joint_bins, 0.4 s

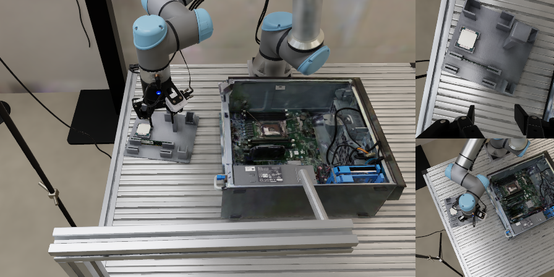R joints 32 -78 101 -114 -90 -70, 409 -396 185, 0 0 -100, -20 98 0, 58. Camera 1114 -287 954, -64 2 -77, 3 100 0

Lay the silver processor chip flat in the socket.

98 128 132 125 128 140 167
